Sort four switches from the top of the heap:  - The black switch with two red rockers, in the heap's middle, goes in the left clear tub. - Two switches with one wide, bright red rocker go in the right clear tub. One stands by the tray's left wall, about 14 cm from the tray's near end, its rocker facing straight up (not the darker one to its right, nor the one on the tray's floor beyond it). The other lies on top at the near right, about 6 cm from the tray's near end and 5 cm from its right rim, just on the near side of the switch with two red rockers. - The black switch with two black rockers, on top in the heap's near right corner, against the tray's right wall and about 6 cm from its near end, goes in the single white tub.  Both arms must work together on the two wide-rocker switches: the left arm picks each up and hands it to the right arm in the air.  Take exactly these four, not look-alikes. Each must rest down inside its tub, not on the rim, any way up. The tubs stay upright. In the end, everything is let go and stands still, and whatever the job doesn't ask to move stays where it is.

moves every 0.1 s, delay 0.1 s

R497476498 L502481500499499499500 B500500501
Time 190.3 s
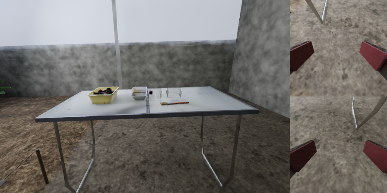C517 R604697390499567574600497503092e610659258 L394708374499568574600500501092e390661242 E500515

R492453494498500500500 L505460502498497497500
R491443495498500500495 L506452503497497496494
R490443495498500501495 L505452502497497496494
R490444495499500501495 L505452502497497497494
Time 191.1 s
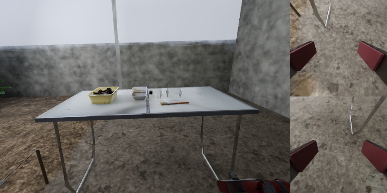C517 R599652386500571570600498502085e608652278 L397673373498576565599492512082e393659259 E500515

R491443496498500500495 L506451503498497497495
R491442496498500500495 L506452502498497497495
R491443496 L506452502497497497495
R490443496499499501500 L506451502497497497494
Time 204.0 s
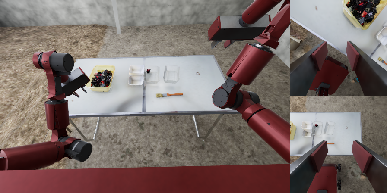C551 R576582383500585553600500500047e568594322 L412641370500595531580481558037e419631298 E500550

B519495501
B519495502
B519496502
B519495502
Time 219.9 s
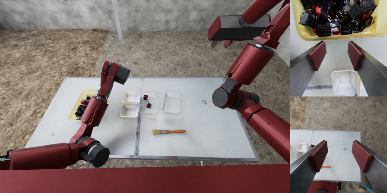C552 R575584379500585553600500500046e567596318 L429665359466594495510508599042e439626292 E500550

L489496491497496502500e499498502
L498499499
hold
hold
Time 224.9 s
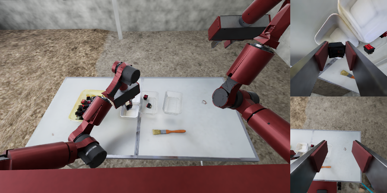C552 R575584379500585553600500500046e567596318 L471670362502600504577496564031e437626294 E500550

L500514500
L499515499502500499490
L500510500
L500511499
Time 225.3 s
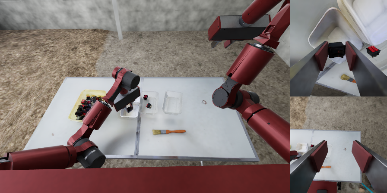C552 R575584379500585553600500500046e567596318 L471676361504600505577494563031e436629292 E500550

L500513500
L500514500
L500510500
L500509500
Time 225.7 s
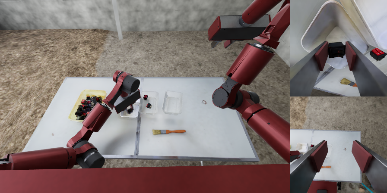C552 R575584379500585553600500500046e567596318 L472680362504600506577493563031e435630291 E500550

L500510500
L500506500500500500514
L500502500500500500512
hold
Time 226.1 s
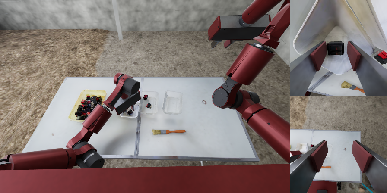C552 R575584379500585553600500500046e567596318 L472683362504600506577493563044e435631290 E500550

hold
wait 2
L500492500
L500484500
L500472499
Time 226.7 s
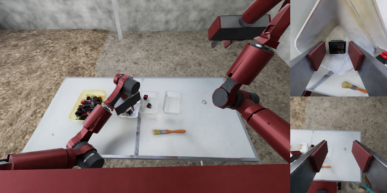C552 R575584379500585553600500500046e567596318 L471681361503600506577494563043e435630291 E500550

L500462500
L486456499500508498493
L471454497501516496493
L460460497501518496500
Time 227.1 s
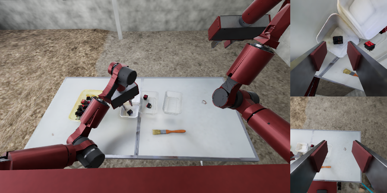C552 R575584379500585553600500500046e567596318 L466663361507600506584491553038e432628295 E500550

L455465496501518496500
L453466496501518496500
L453466496500518496500
L472480498500510497500
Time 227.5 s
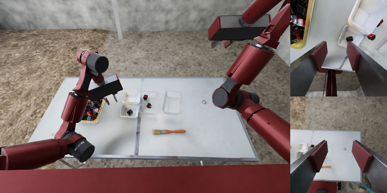C552 R575584379500585553600500500046e566596318 L447649358514599503595485527038e422628299 E500550

L492494500
hold
hold
hold
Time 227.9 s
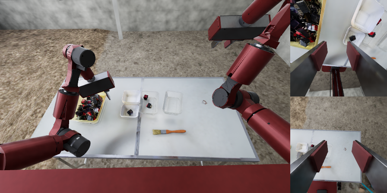C552 R575584379500585553600500500046e567596318 L444647359516599504595484526038e415628301 E500550

L496503501500501500500e494501500
L484511503501505499500e476506499
L469521503501510499500e455511497
L457528500500514498500e438512494
L450528497500515497500e428509491
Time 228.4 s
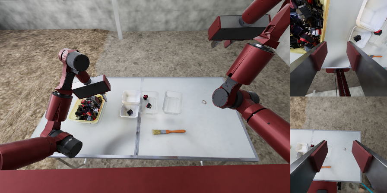C552 R575584379500585553600500500046e567596318 L436653359518598502597482515038e405630300 E500550

L449525492500514497500e426505487
L453520489500513497500e432500485
L462514489500510497500e446497487
L476507492500506499500e467496491
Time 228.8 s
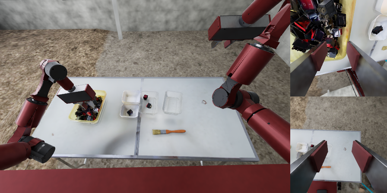C552 R575584379500585553600500500046e567596318 L416662356523597499597477495038e378632296 E500550

L491502497e487498497
L498500500
hold
hold
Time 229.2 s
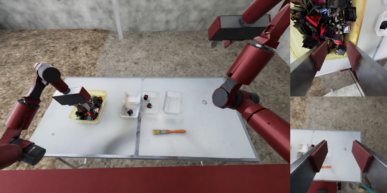C552 R575584379500585553600500500046e567596318 L412663355523597498597477491038e370632293 E500550

hold
L501506498499496495500
L502511497499492491500
L501509497500494494500
L501509498500494494500
L502512497499492491500
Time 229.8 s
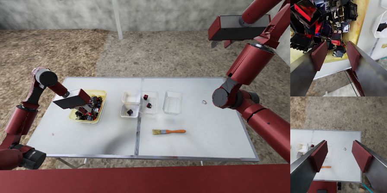C552 R575584379500585553600500500046e567596318 L414667354534594500594466499038e370635288 E500550

L502509497499495494500
L503508499
L505510501
L505510500
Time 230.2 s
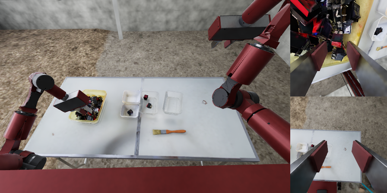C552 R575584379500585553600500500046e567596318 L414670354539592502592461504038e370638285 E500550

L503508499
L502504500
L501502500
L500501500500500500493
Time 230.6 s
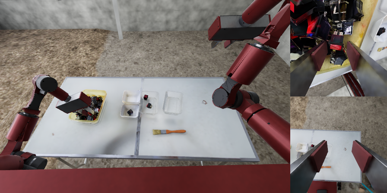C552 R575584379500585553600500500046e567596318 L415673354539592502592461504038e371639284 E500550

L500500500500500500493
L500500500500500500487
L500500500500500500487
L500500500500500500487
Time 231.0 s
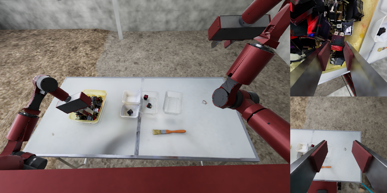C552 R575584379500585553600500500046e567596318 L415673354539592502592461504025e371639284 E500550

L500500500500500500487
L500500500500500500493
L500499500500500500493
L500494500500500500493
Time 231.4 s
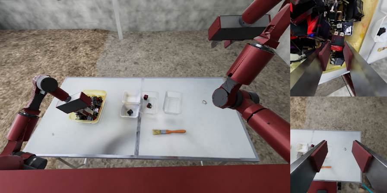C552 R575584379500585553600500500046e567596318 L415673354539592502592461504025e371638284 E500550

L500489500
L500475500
L500463500
L503469501496495500490
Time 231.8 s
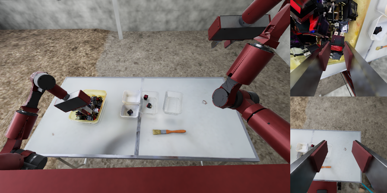C552 R575584379500585553600500500046e567596318 L415665353538592501592462504025e372636287 E500550

L506479501490489500490
L510484500488488499490
L511487500489488499490
L512490500489488499490
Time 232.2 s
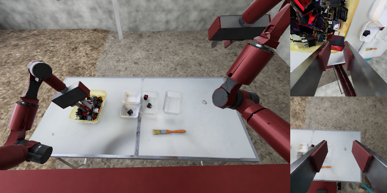C552 R575584379500585553600500500046e567596318 L419658353539592493589463526025e377633294 E500550

L513491500488489499490
L513491500488489500490
L513490500488488500490
L513490500488488499490
